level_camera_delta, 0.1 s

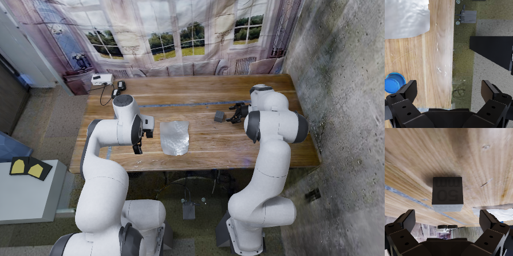R 227 1177 801, -76 60 25, -32 -1 -95, 85. L -244 956 480, -1 100 -2, 6 -2 -100, 85. Camera 1256, 0 86 51, 100 0 0

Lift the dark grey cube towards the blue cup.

R497501505502500503500
